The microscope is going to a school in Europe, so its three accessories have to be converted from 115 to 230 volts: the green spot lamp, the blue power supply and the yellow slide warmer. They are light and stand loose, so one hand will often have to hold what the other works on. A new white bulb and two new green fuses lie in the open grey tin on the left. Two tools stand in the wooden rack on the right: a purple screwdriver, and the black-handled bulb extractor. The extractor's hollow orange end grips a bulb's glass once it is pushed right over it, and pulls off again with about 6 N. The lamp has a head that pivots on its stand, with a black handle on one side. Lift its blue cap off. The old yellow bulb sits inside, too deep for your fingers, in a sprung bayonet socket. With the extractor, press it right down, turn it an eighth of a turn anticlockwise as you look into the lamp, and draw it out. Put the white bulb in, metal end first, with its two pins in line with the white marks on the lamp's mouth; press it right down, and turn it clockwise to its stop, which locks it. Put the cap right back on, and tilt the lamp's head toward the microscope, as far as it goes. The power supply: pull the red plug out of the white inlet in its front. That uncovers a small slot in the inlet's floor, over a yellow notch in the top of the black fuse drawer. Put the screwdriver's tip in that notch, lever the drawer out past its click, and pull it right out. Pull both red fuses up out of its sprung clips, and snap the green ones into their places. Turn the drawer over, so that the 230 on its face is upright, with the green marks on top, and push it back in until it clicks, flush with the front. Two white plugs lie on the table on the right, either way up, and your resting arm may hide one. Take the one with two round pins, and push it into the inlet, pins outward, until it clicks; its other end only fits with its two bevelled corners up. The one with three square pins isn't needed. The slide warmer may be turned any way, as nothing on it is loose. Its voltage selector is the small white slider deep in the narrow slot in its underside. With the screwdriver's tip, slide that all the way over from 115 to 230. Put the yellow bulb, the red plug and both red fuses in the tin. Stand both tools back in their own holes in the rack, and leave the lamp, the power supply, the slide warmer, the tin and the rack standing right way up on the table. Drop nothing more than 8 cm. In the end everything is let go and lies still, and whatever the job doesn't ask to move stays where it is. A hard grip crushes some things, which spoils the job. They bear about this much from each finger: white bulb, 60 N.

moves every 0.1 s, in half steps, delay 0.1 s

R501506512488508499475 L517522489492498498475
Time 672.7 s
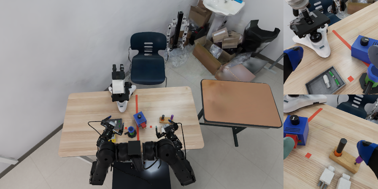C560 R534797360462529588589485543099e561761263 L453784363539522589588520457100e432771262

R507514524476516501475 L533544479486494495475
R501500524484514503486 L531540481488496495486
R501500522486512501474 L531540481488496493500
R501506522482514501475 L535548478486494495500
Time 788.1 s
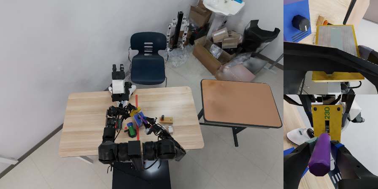C560 R495800372422482559546419536019e556777300 L485799384580555524546418534060e441778318

R496494510 L506496494
R498494508 L508496492
R500494508 L508496492
R500494508 L510496492
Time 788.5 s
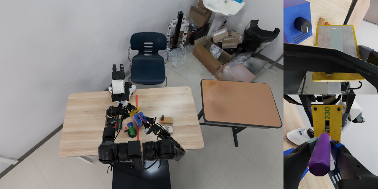C560 R495800373422482559546419536019e556777300 L485799384580555525546418534060e441778318

R500494506 L510496492
R498492506 L510498492
R500492506 L510498492
R500494506 L510496492
R504492502 L510496492
R508490500 L510496492
R512490497 L510496492
R512490499 L508496494
R512490497 L504498498
R514490495
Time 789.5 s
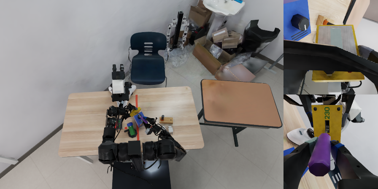C560 R496799372422482559546419536019e557776299 L487798383581554522545418534060e441778318

R514492495
R504494500 L496502504
R496496506 L492502506
R494498506 L492502508
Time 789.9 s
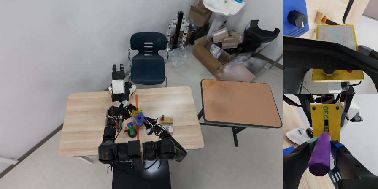C560 R497798372422481560547419535019e558776298 L488798382582553521545417533060e442778318

R494498506 L492504508
R494498508 L494504506
R491498512 L496502504
R491496514 L496502502
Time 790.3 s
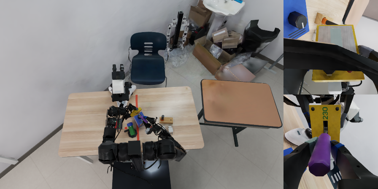C560 R496798373422481560547419535019e557777299 L487798383582553522545417533060e442778318

R496496510
R498496504
hold
hold
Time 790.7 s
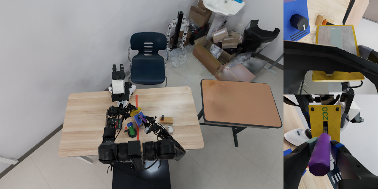C560 R495798374422481560547419535019e556777300 L487798384581554523545417534060e441778318

hold
R496494496
R494490490
R491486486
R489484485
R487482485
